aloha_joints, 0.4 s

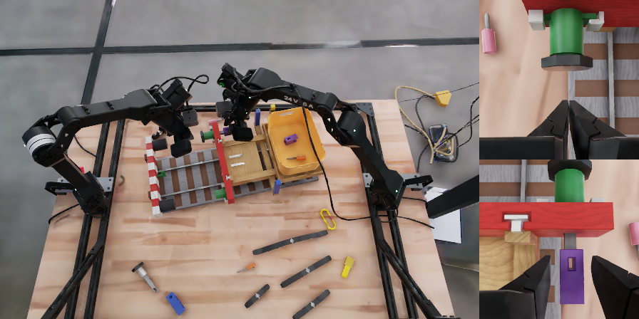R joints -31 137 127 -61 -19 -38, 225 35 113, -12 45 -89, 98 21 -2, 29. L joints 37 94 64 -41 9 25, 199 159 103, 8 -38 -92, -98 -20 0, 0. Camera -315 -10 1017, 43 1 -90, -1 -100 -1
[0.652, 1.645, 1.122, -0.712, 0.156, 0.436, 0.00, -0.533, 2.384, 2.214, -1.062, -0.329, -0.669, 0.36]

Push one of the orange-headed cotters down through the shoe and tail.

[0.652, 1.645, 1.122, -0.712, 0.156, 0.436, 0.00, -0.537, 2.370, 2.221, -1.084, -0.330, -0.676, 0.38]
